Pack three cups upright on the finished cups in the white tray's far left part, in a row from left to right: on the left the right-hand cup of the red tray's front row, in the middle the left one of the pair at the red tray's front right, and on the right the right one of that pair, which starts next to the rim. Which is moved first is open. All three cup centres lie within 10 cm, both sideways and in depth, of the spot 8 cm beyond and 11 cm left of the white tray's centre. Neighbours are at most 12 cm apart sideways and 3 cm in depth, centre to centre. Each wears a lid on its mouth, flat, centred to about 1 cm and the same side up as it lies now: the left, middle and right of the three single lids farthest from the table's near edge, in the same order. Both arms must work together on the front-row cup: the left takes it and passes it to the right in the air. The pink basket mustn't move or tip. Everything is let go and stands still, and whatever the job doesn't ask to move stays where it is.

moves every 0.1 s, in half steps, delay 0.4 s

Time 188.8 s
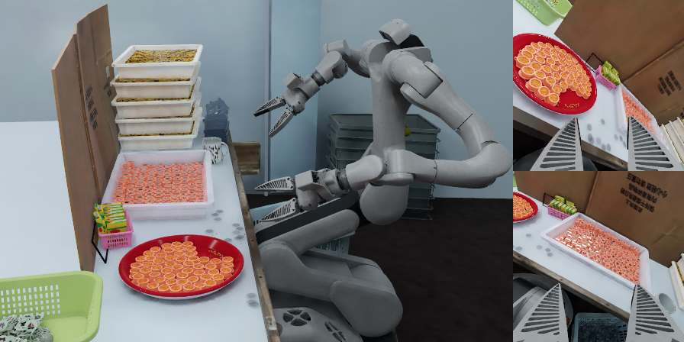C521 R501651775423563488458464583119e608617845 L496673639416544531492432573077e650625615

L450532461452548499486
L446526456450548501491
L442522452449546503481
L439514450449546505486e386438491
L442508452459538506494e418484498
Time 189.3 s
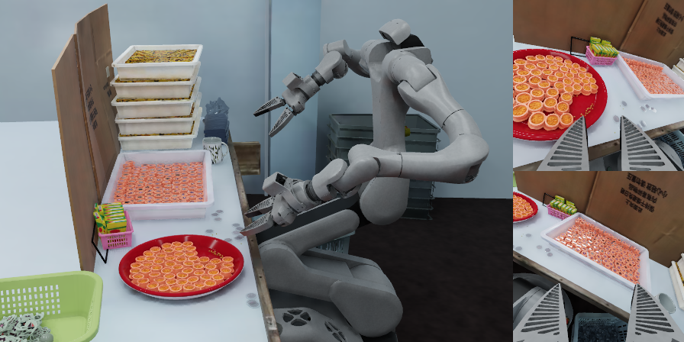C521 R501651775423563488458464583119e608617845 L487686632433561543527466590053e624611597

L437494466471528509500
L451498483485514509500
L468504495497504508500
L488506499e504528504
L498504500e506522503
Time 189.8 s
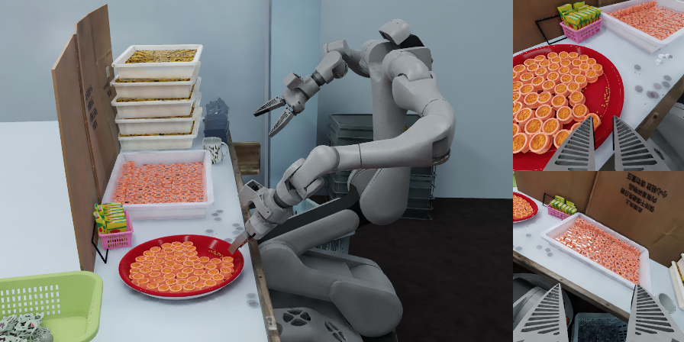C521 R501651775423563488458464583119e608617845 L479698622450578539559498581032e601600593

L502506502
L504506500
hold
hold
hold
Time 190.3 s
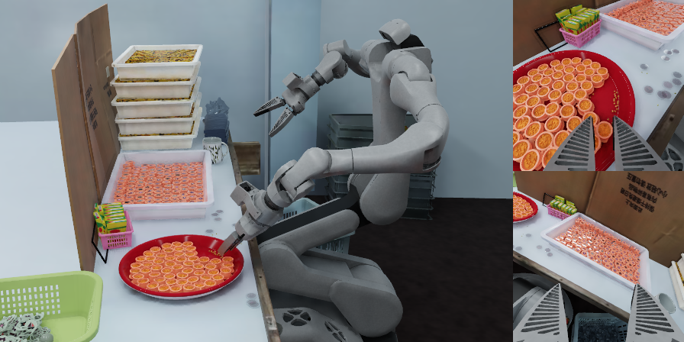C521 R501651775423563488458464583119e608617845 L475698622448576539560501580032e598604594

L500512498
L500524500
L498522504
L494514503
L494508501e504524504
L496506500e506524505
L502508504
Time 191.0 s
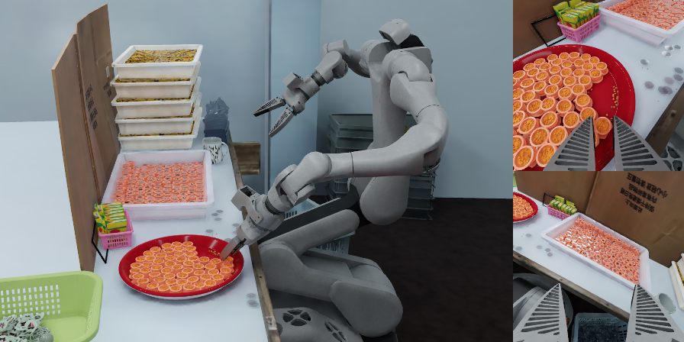C521 R501651775423563488458464583119e608617845 L476703622449577539560500580032e598606594

L502506502
L500502500500500500495
L500502500500500500495
L500500502500500500494
L500500502500500500494
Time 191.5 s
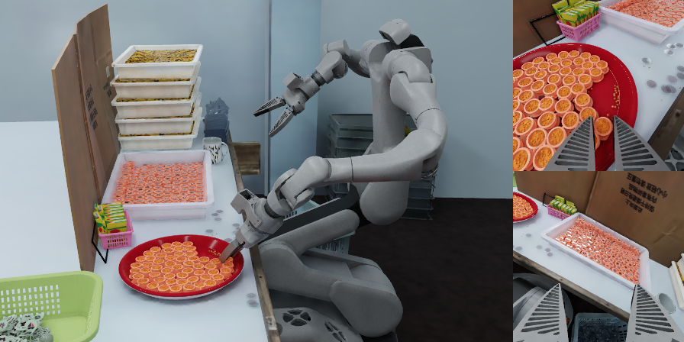C521 R501651775423563488458464583119e608617845 L475704621448576539560501580032e598609595

L500500502500500500495
L500500502500500500495
L500500502500500500507
hold
hold
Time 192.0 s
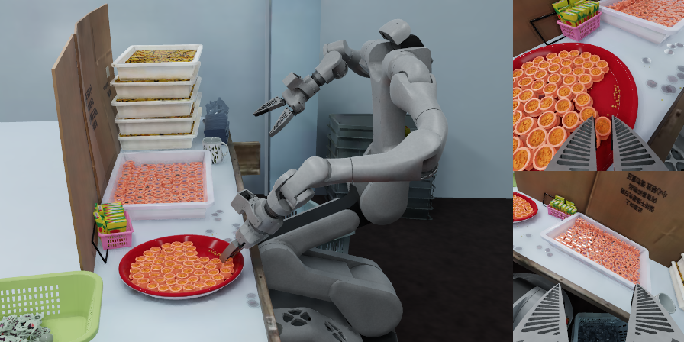C521 R501651775423563488458464583119e608617845 L475704621448576539560501580026e598609595

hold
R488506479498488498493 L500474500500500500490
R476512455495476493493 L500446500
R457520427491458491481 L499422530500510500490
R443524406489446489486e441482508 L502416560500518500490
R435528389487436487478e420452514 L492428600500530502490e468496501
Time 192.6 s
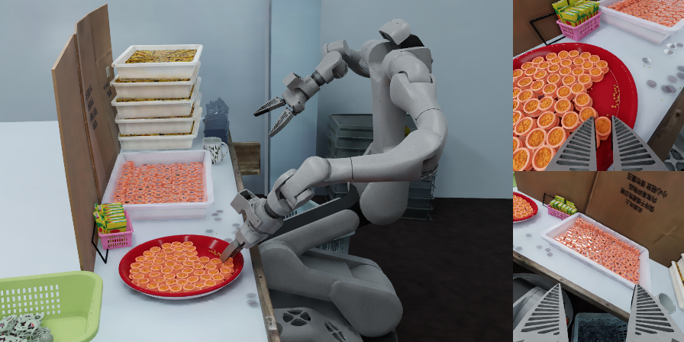C521 R500652773424563486456465582116e606617845 L475703622448576538560501580026e598608595

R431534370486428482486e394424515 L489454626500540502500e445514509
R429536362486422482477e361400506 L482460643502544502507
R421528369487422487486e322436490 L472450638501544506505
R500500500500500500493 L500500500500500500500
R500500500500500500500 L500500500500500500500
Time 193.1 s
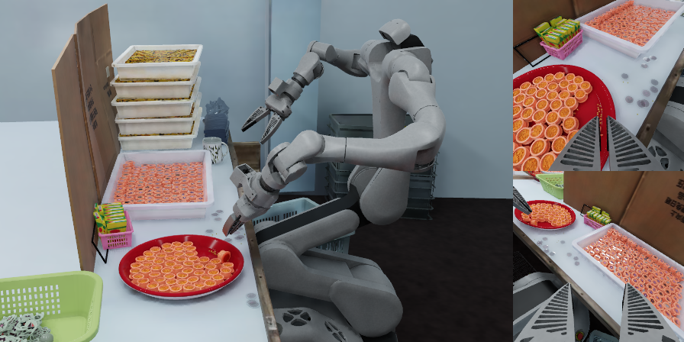C521 R490659752443567452424479562080e596616846 L477690639458577547574499567013e595604594

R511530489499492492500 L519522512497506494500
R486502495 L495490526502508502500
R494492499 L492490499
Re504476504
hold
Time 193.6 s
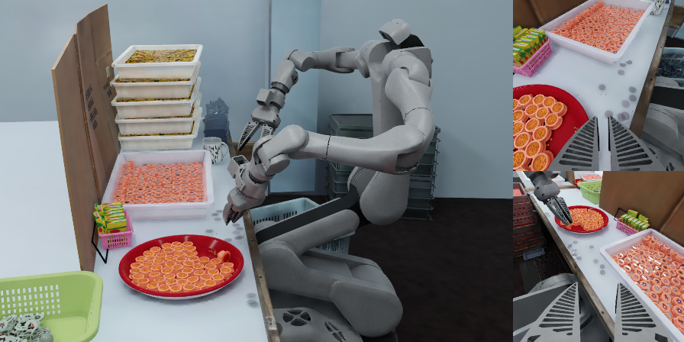C521 R488667740461568439411489545065e585612845 L477689653467578553584498555017e587607596

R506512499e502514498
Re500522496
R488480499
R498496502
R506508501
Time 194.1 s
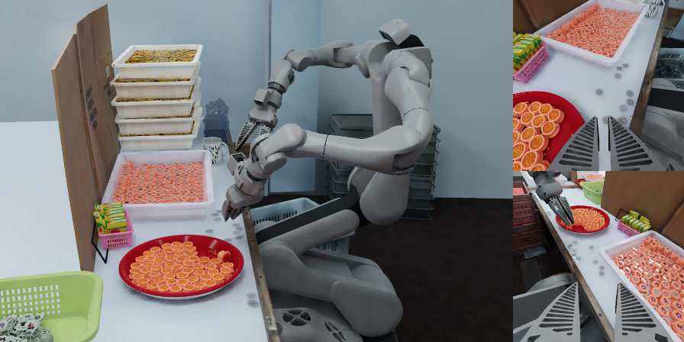C521 R489668740462569439411490544065e583608846 L476688653466577554584499555017e586607596

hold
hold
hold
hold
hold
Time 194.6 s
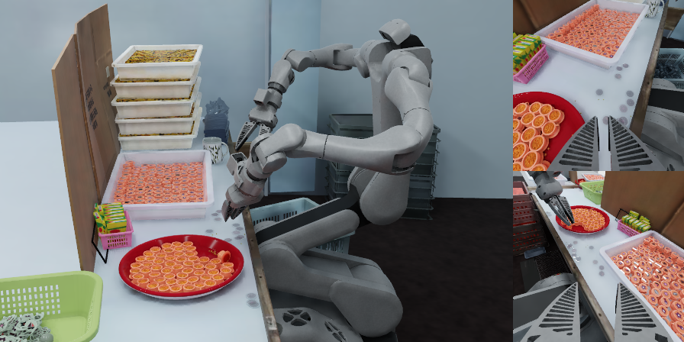C521 R487665740460568439411488545065e583610846 L476688653466577554584499554017e586607596

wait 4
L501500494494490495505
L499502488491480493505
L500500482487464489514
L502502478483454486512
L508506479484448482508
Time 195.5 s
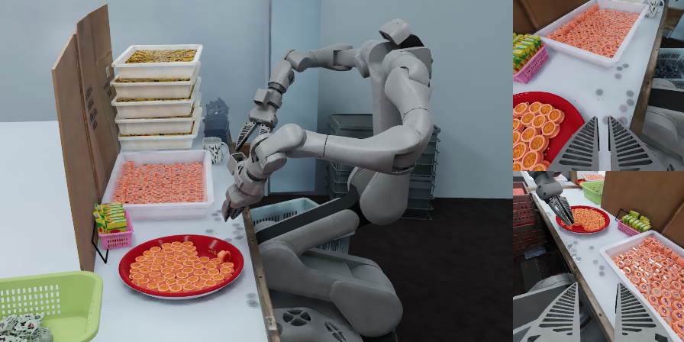C521 R487665740460568439411488545065e583611846 L476688652466578552583499556018e585608596

L504502480486448482500
L502500484491446485500
L494492455489434487500e460428494
L498490436487418485500e460438498
L507492430488406481500e460444500
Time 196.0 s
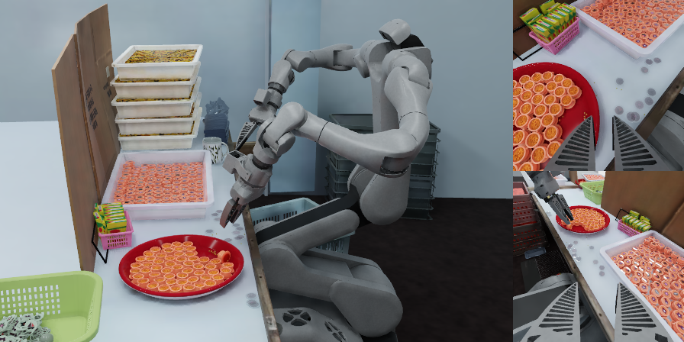C521 R487665740460568439411488545065e583611846 L476690648461587529557499582032e583609597

L512494425490392481500e466434497
L519498411490380481500e463386492
L530508397492370481500e456348494
L537508373491364485500e447322503
L541508355491362489500e436314518
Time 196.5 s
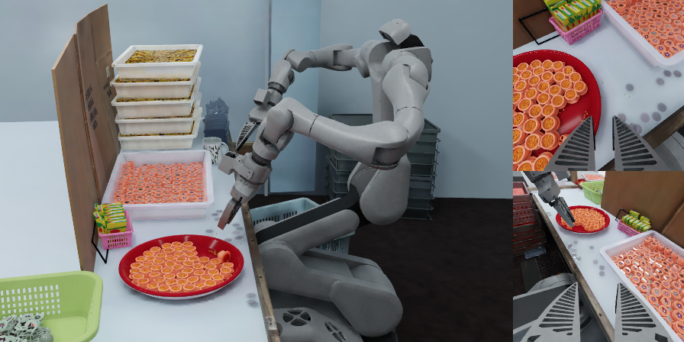C521 R487665740460568439411488545065e583611846 L472691649456588518535499594032e576602598

L545510348493358493500e415308544
L548510340490362497500e416328554
L548508326486366499500e415344564
L544502318482380500500e427366563
L536490325480400504500e442392557
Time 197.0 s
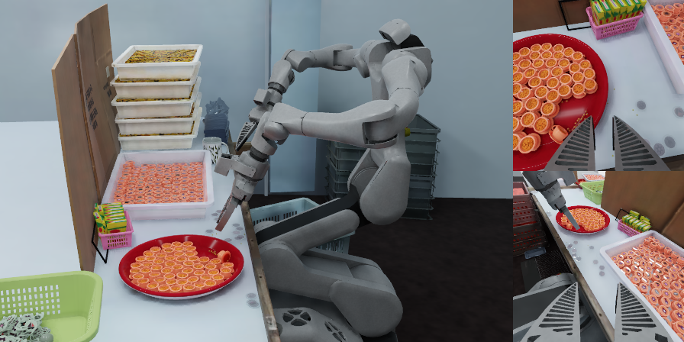C521 R487665740460568439411488545065e583611846 L469694652455589501495496600032e566586600

L516472359481432506500e466422541
L498466421487468507500e486456521
L487474485495494506500
L500494502
hold
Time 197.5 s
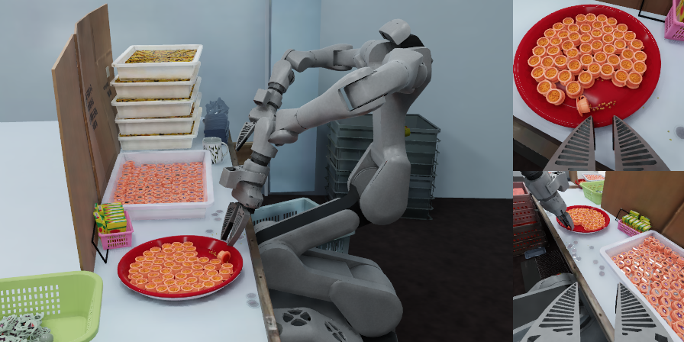C521 R487665740460568439411488545065e583611846 L476699632466589472439502579032e555571607

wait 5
L499502494502494496500
L495506487507490493500
L491510485507488493500
L493516485507486493500e477482526
L495524489505490492500e473484529
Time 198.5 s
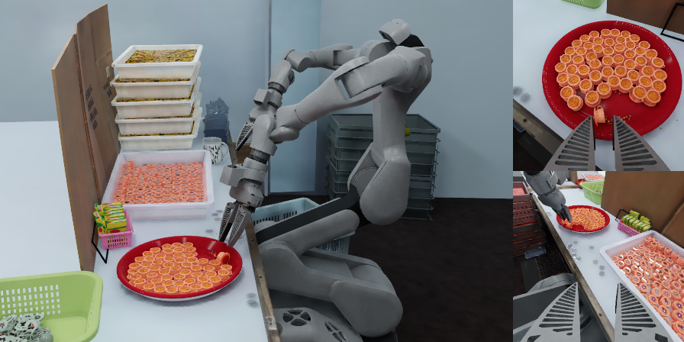C521 R487665740460568439411488545065e583611846 L474696630465588469435502576032e553566610

L483514490502494498500
L492522499
L502532502
L502530502
L502524502
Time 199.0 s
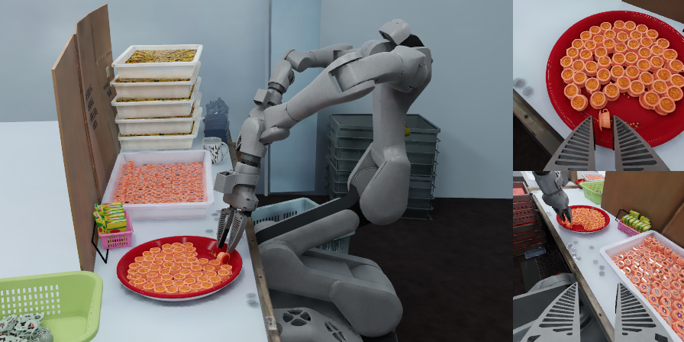C521 R487665740460568439411488545065e583611846 L472700626473591470429502570032e550565613

L500516502e489498511
L498512500e491496511
L496502500
hold
L500500500502498500495
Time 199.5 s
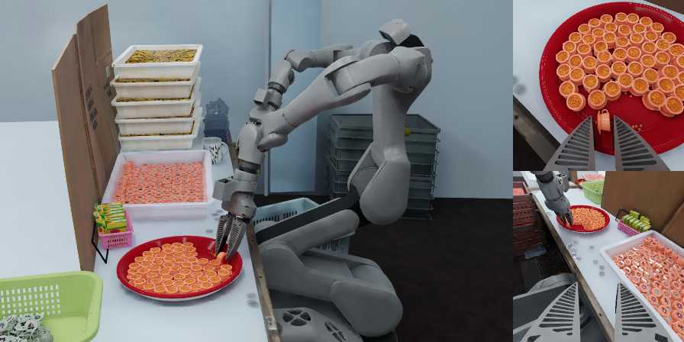C521 R487665740460568439411488545065e583611846 L473706626474592470428502570032e547567615

L500500502502498500495
L500500502500500500494
L498500500500500500494
L498500500500500500495
L500500500500500500494
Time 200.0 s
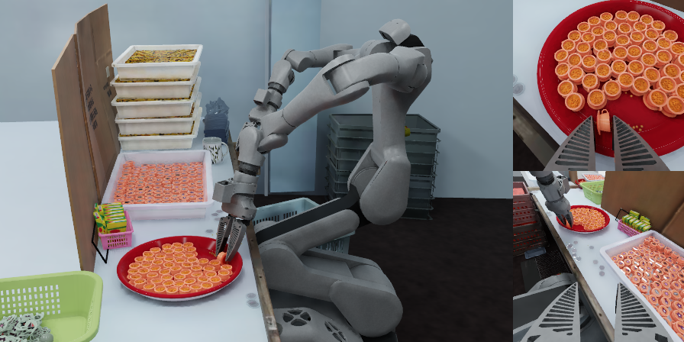C521 R487666740460568439411488545065e583611846 L473706626474592470428502570026e546566616

L502500502500500500495
L502500502500500500495
L500500500500500500507
hold
hold
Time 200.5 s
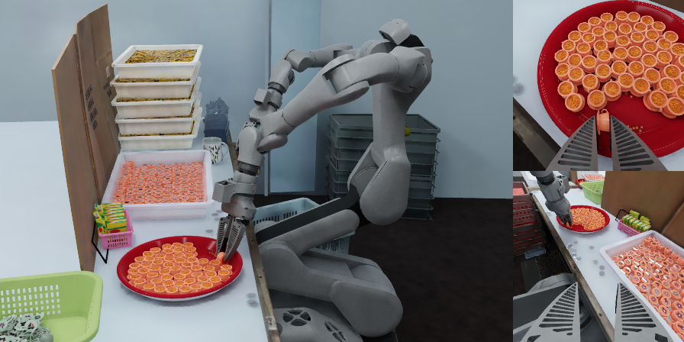C521 R487666740460568439411488545065e583611846 L472706626474592470428502570021e546566616

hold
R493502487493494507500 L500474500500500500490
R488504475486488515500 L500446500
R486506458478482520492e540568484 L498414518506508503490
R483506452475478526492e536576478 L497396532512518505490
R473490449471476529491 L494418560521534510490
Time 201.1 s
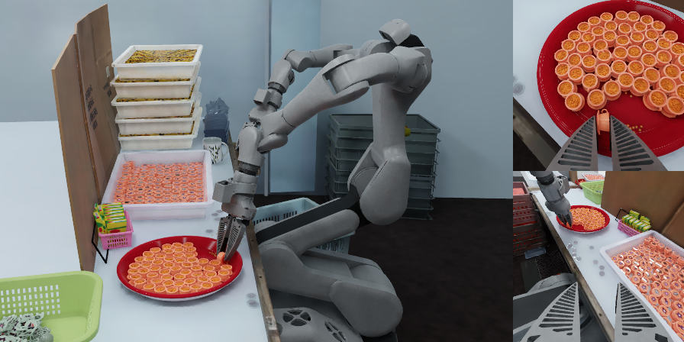C521 R486665740460567438411486543065e584613845 L472705626474592470428502570021e549564615

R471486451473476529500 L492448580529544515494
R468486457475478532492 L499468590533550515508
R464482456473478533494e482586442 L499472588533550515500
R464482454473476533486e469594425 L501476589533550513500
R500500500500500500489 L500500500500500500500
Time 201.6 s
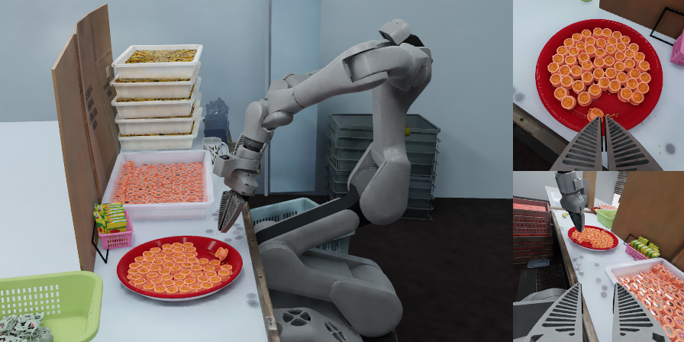C521 R484670729463546419407476529053e590627840 L471687638464593490445488583009e560557608

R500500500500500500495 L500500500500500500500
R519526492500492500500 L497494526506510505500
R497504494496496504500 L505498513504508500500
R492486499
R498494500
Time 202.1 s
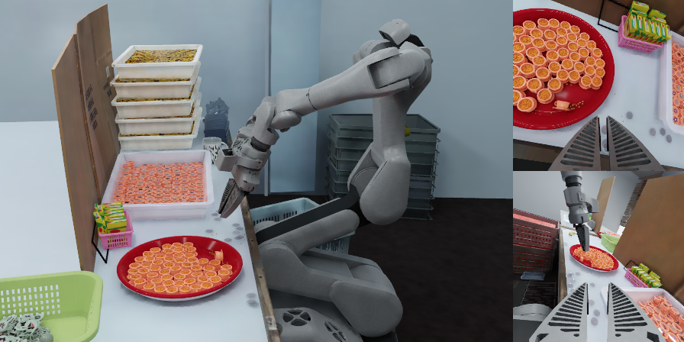C521 R481670723468532411408466521034e588638833 L471682651457589514468471590012e569558601

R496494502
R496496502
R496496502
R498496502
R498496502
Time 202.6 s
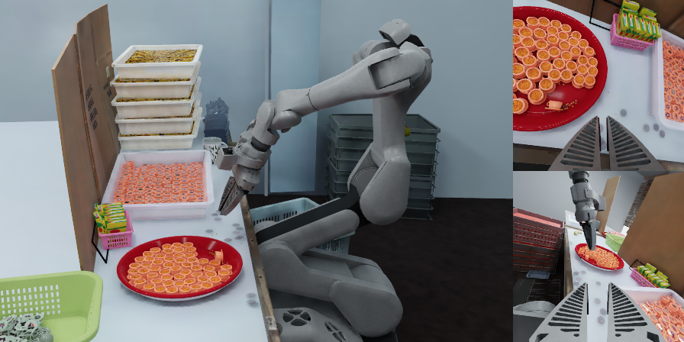C521 R482671722469530410408465520034e588639832 L471682653457589517471469590012e569559601

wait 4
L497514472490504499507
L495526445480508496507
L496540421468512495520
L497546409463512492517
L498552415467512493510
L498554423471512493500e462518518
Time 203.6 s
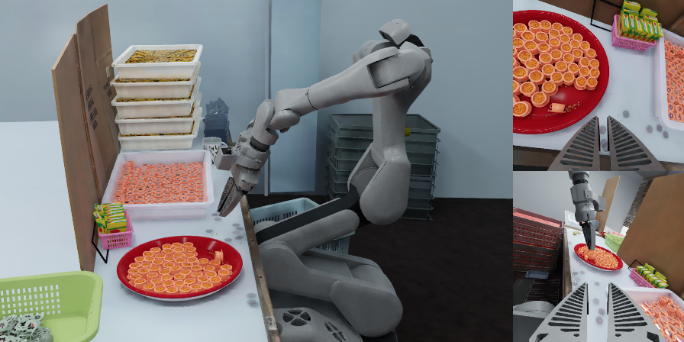C521 R481671722469530410409465520034e587639832 L470684648458590512473474593017e567558603

L502554458482508494500e473528507
L507552487494502497500
L510536497
L504514498
L502504500
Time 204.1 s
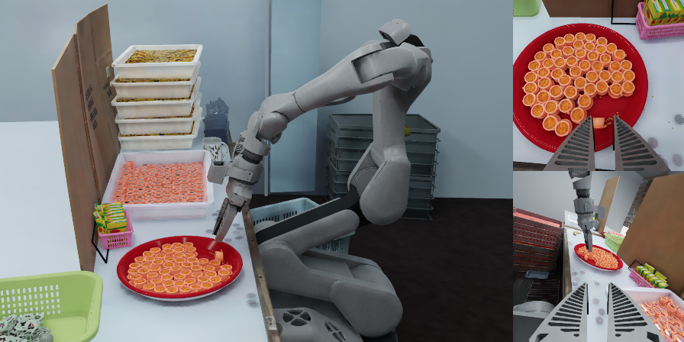C521 R481671722469530410409465520034e587639832 L468694629462592493481500598032e560558607

L502504500
L502504500
L500504500
hold
hold
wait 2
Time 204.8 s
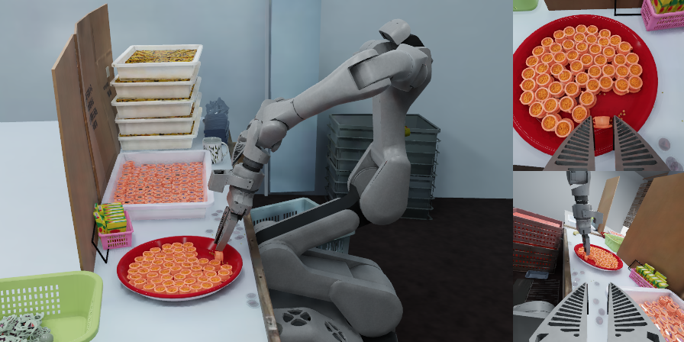C521 R481671722469530410409465520034e587639832 L469698629463592492481501598032e558562607

L500514500
L500528500
L502534498
L502534498
L500528498
L500522498
L498514498
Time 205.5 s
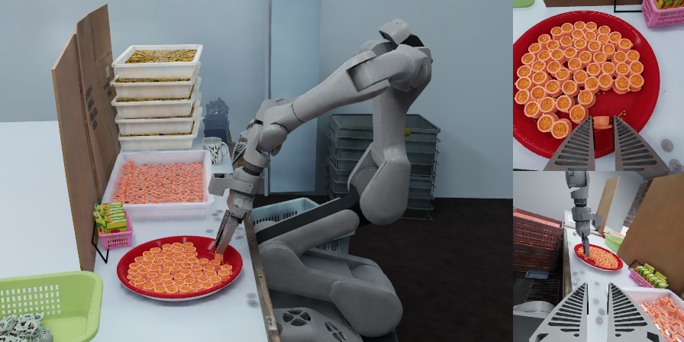C521 R481671722469530410409465520035e587639832 L469703629462592492481500598032e557563608

L498512500
L498506500
hold
L498498500500500500495
L498498500500500500495
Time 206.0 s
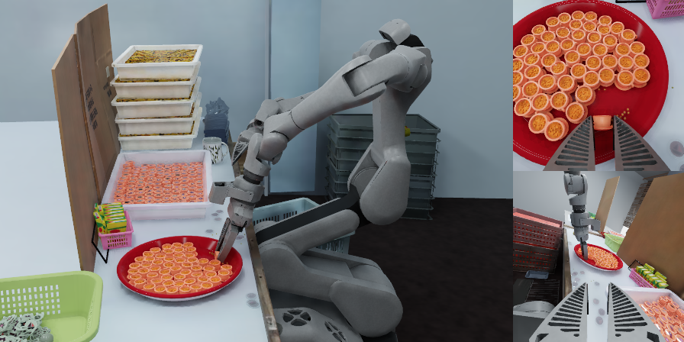C521 R481671722469530410409465520035e587639832 L470708629463593492481500598032e555566608

L498498500500500500494
L498498500500500500494
L498498500500500500495
L500500500500500500494
L502500500500500500507
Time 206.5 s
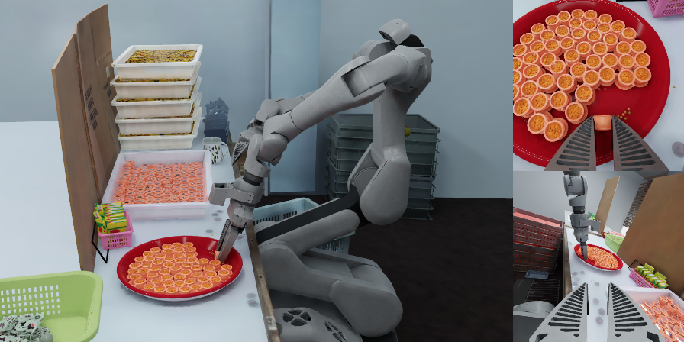C521 R481671722469530410409465520035e587639832 L470708629463593492481501598027e554566609

hold
hold
hold
hold
hold
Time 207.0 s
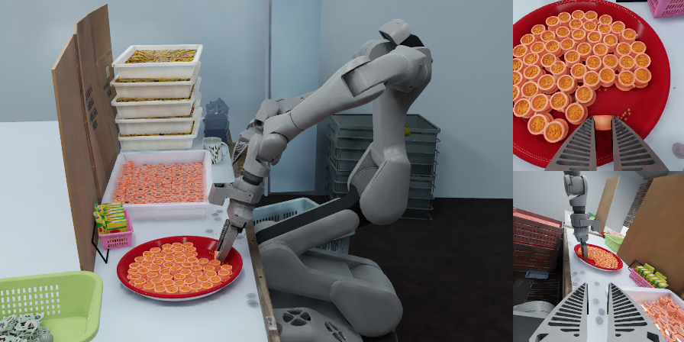C521 R481671722469530410409465520035e587639832 L469708629463592492481501598027e554566609

L498496500
L498494500
L500492500
L502490500
L502488500
L502490500
L502494500
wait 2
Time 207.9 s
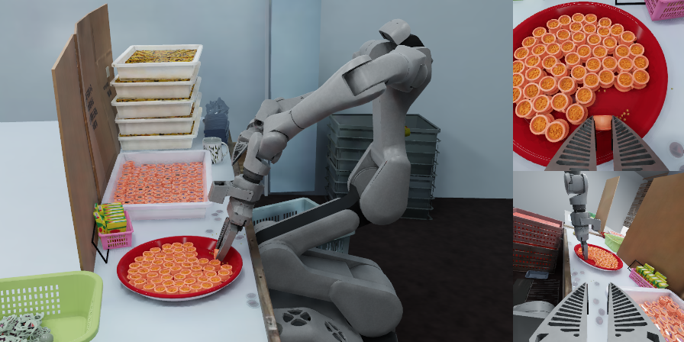C521 R481671722469530410409465520035e587639832 L469706629462592492481501598027e555565608

hold
hold
hold
hold
hold
R499500494495506491500 L500480500
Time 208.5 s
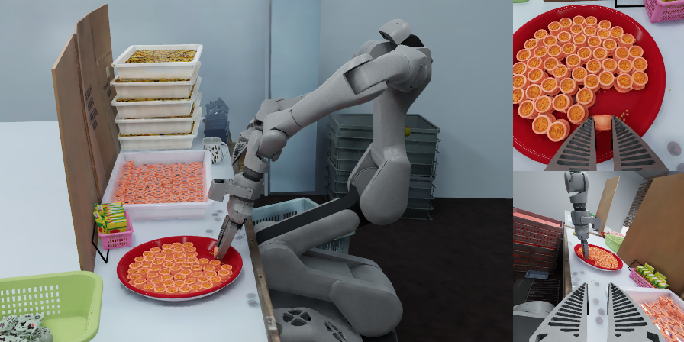C521 R481671722469530410409465520035e588639832 L469705629462592492481501598027e556564608

R497498486491510485500 L500460500
R496502481490514477500 L497434510500508504500
R496500480488514475500 L496420520501514508500
R496502480487514473500 L492436535502526516500
R494502479487516473500 L489456549504536522500e560510462
R494502477487516473500 L496474560506540523500e556522463
R496500478488516475500 L500482560506538523500
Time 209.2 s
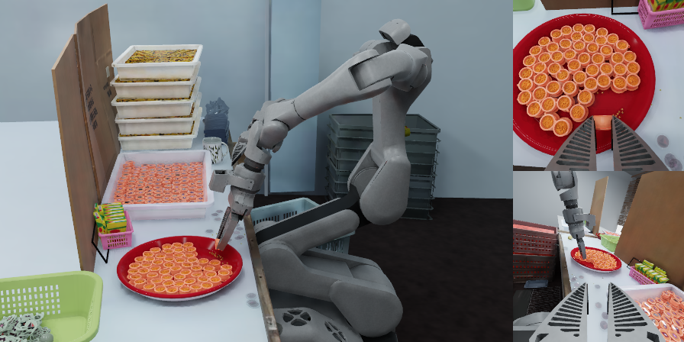C521 R480670719465528410407479530035e589640831 L470695631461592494486500599027e561562605

R496500478488516475500 L500484560506538521500
R498502478486514475500 L494480560506538523500
R498502478487514473500 L492480558506540525500
R496500480487514473500 L496480560506540523500
R496498478488514475500 L496480560506538523500
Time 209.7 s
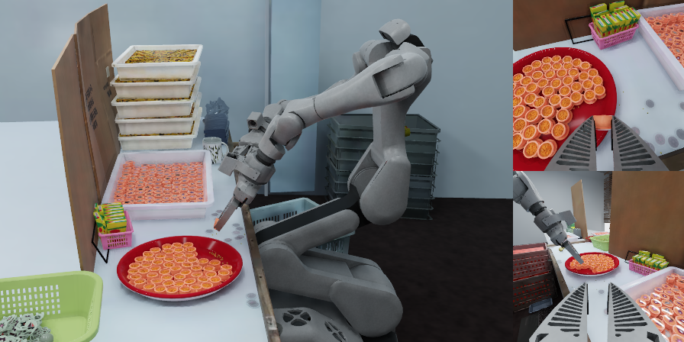C521 R479669713459526413410505544035e590644828 L469688645445583513520498598027e573564598

R494496477488514475500 L496482560506538525500
R494494475486514475500 L498486560506540523500e487504505
R494494477486516475500 L498486556506540523500e471498509
R494494475488514475500 L486474557504540524500
R496496476488514475500 L490476559504540524500
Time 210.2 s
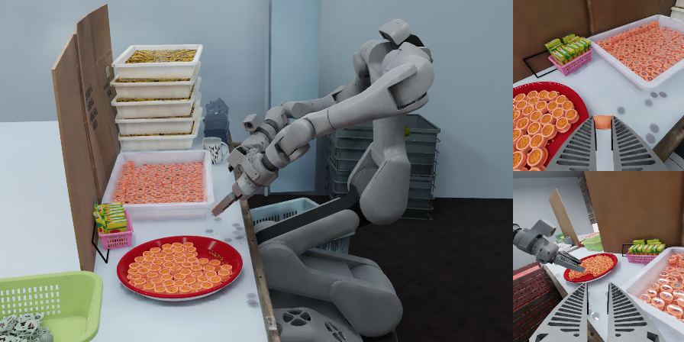C521 R478669708454526415420530552035e591648823 L468683660438569537553502585027e577568596

R494494475486514477500 L500488558504542522500
R496492476486514477500 L502490559504542522500
R495494473486514475500 L503494555504536520500
R493494471486514477500 L507498551502534516500
R484500460490510481500 L508502537501526512500
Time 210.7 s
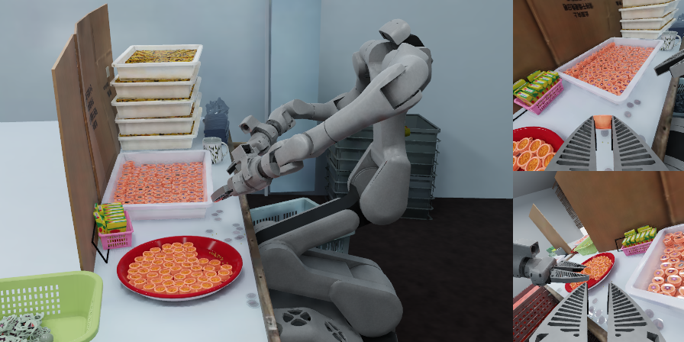C521 R476669703448527419438553557035e591654815 L467678673443555561578512562027e571570598

R481508448491506485500 L505502527501518508500
R477506453495502493500 L507504515502510504500
R480502464 L505504507
R484498482 L506504503
R493496491 L504502502
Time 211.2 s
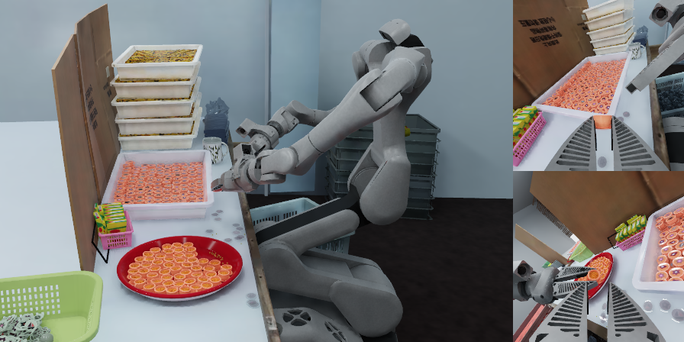C521 R473670696445530422456569558035e590659805 L466676683452546575588522542027e561574603

R498498496 L504502502
R500498496
R500498496
R500498496
R498498496
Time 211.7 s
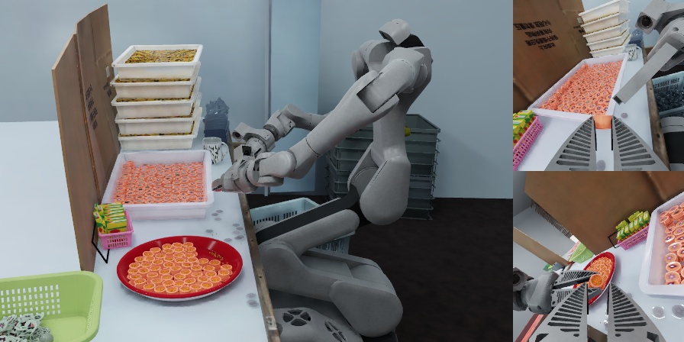C521 R471670692445529422456570557035e587660800 L467676684453546576588523541027e559575603

hold
hold
hold
hold
R491506487
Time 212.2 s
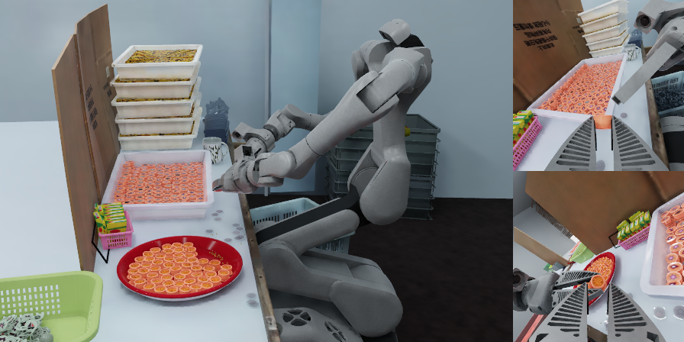C521 R471670692445529421456570556035e587660799 L467677684454546576589523540027e559575603

R484510474
R479506470
R477504472
R480502478
R484502480
R487500487
R491500489
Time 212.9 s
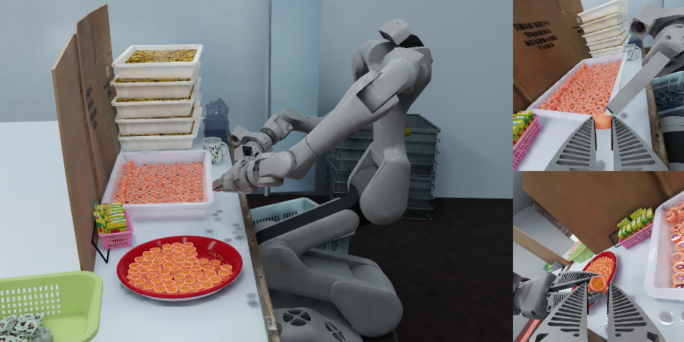C521 R468673686445530422456570557035e584661796 L467677684454546576589523540027e559575603

R497498494
R500496496
R500496498500500500495
R500496498500500500495
R502496498500500500494
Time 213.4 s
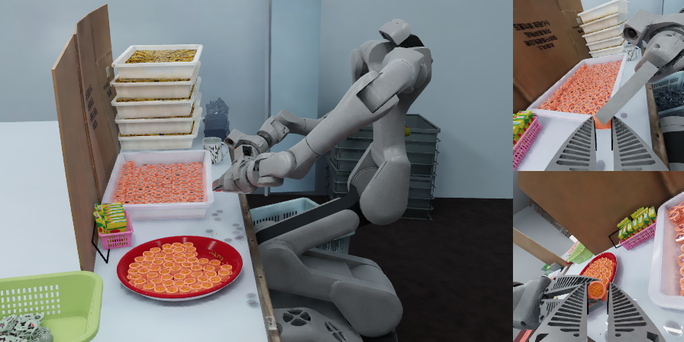C521 R465674683445530422456570557035e581661793 L467677684454546576589523540027e559575603

R502498500500500500494
R502500500500500500494
R502500500500500500494
R500500500500500500495
R500500500500500500495
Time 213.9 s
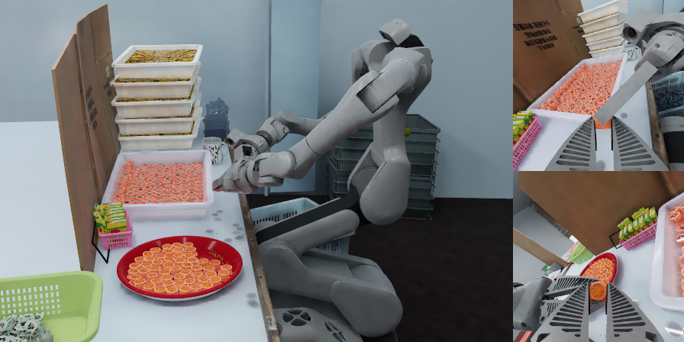C521 R465673683445530422456569557028e581661793 L467676684454546576589523540027e559575603

R502500500500500500507
hold
hold
hold
hold
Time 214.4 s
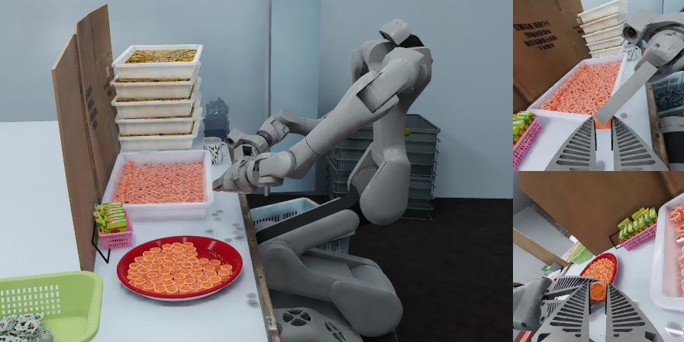C521 R465673683445530422456569557027e581661793 L467676684454545576589523540027e559575603

hold
hold
L500500500500500500514
L500500500500500500511
L500500500500500500506
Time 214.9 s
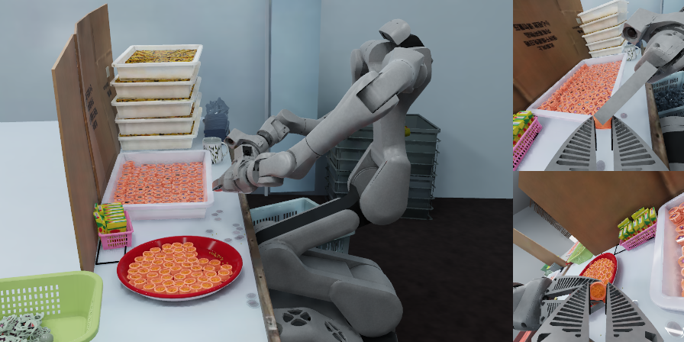C521 R465673683445530422456569557027e581661793 L467676684454546576589523540027e559575603

hold
hold
hold
L510490481
L520482462
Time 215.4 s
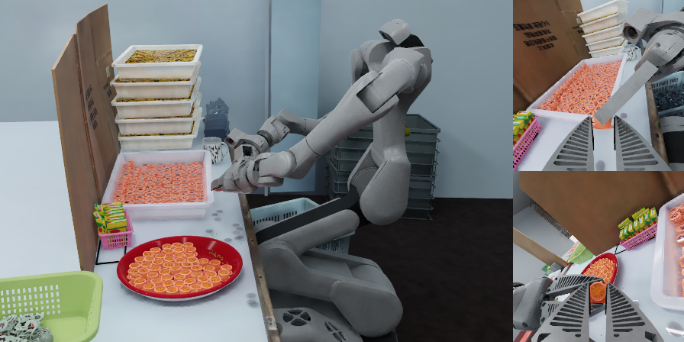C521 R465673683445529422456569557027e581661793 L467676684454546576589523540036e561575603

L511482429498494496500
L499488407497488492500
R477504512510500501500 L466510398496478483500
R457508524520502502500 L444528400494472479500
R424504541533504507500 L437540405492472477500
R405504549541504508500 L439544407492474475500
R392502554545504509500 L441548410492474475500
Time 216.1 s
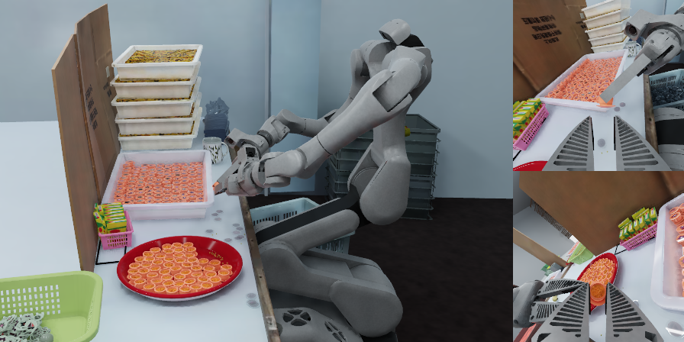C521 R464674684445531423457568559027e578660792 L468676667452550572587517546036e565573600

R390500555547504511500 L441552410492474475500
R388502557547504511500 L455558429494480481500
R386504557547504511500 L469564449495486485500e459540526
R388514555545506509500 L490560477499494490500
R392524552543506508500 L503554492501496494500
